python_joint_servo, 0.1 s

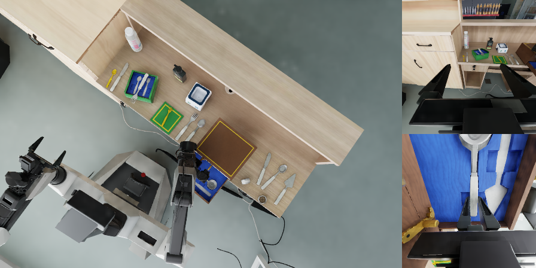R joints 25 140 -86 40 -19 124, 337 -223 26, -6 -32 -95, -99 14 1, 16. L joints -1 0 -1 -1 0 1, 126 327 284, 100 0 -9, 0 -100 -1, 105. Camera 355 -239 1499, 10 6 -99, 51 -86 0
right.servo_j([0.439, 2.445, -1.507, 0.707, -0.336, 2.169])
right.gripper.move(0.016)
left.servo_j([-0.013, 0.002, -0.020, -0.016, 0.009, 0.021])
left.gripper.move(0.105)

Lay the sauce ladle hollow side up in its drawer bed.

right.servo_j([0.438, 2.443, -1.495, 0.689, -0.335, 2.168])
right.gripper.move(0.028)
